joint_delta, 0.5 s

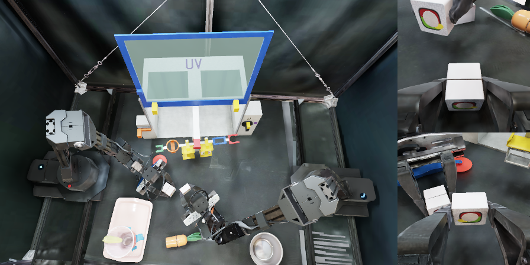R joints 27 35 12 94 -67 -47, -40 46 78, 71 62 -35, 66 -75 0, 37. L joints 18 20 62 53 -56 -8, -35 115 19, -45 -75 -49, -86 52 0, 37. Camera -192 -4 1000, 39 2 -92, 6 -100 1

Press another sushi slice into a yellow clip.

R461524356639334427463 L506446508540537442519
